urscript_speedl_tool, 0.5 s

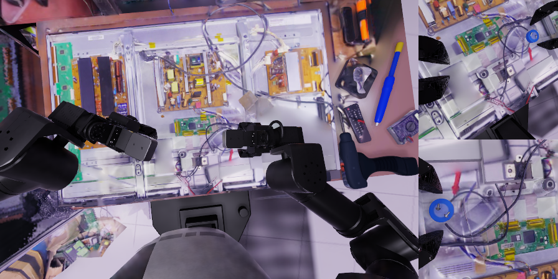R 120 739 17, -25 97 0, -2 -1 100, 59. L -156 628 11, 31 94 -13, -40 0 -92, 17. Camera 760, 2 100 3, 100 -2 0

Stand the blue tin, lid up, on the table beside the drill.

speedl(in_tool([-0.001, 0.000, 0.006, 0.01, 0.00, 0.00]), a=5) # right
rq_move(255) # right
speedl(in_tool([0.000, 0.000, 0.000, 0.00, 0.00, 0.00]), a=5) # left
rq_move(204) # left
